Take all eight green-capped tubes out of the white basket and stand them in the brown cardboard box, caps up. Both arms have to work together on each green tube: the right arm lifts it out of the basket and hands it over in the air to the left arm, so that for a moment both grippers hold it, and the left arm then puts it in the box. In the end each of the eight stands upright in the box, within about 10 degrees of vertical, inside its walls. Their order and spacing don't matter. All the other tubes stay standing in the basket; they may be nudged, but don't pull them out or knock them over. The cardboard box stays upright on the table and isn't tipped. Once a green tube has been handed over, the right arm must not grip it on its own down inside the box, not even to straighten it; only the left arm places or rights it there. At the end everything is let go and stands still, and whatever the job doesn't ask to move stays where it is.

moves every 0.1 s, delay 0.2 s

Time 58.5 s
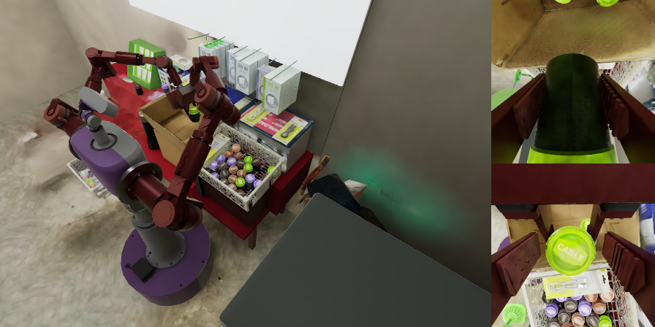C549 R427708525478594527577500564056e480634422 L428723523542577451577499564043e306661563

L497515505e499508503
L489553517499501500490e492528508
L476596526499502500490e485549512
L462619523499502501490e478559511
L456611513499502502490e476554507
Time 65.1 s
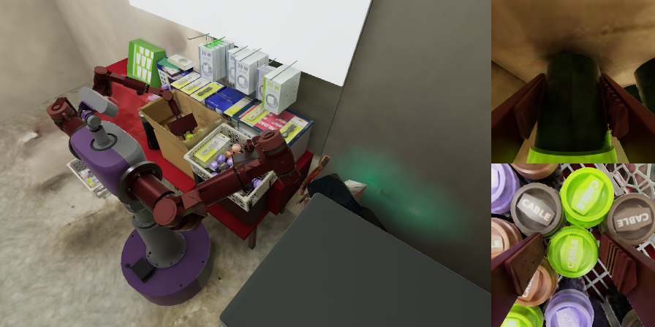C549 R499765473498592540597493521049e525646370 L413780530539577449579500561043e300688567

hold
R500500500500500500486 L500500500500500500528
R500500499500500500486 L500500500500500500528
R500500500500500500492 L500500500500500500513
R500500500500500500493
R500500500500500500493
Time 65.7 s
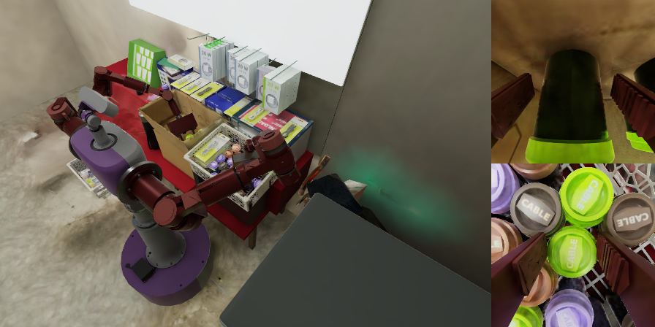C549 R499765473498592540597493521042e525646370 L413780530539577449579500561070e299687567

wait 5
L502491500500499500500e498496500
L507466501499496499500e495483500
L511436500499493499500e490467498
L510415498500491499500e485455496
L505405492501491499500e481449492
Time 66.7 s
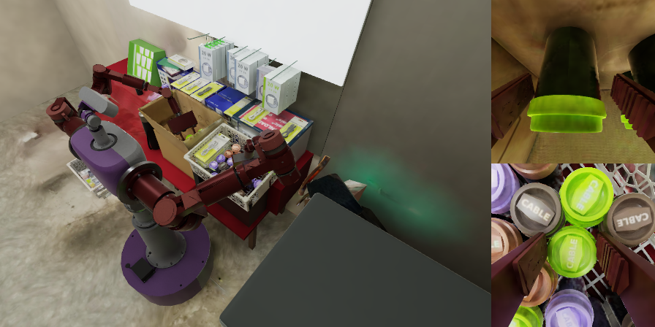C549 R499765473498592540597493521042e525646370 L415771530541577450577501564070e298683567

L499407487501491500500e479450489
L495418484501491499500e479456487
L493437485501493499500e481466488
L494461491501496499500e488479492
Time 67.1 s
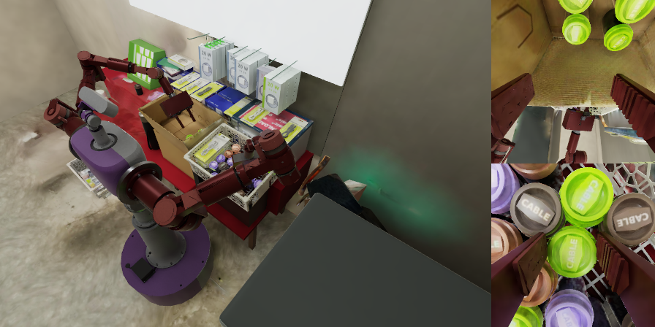C549 R499765473498592540597493521042e525646370 L416734526547576456567501574070e291665564

L497485496e495492497
L499497499
hold
hold
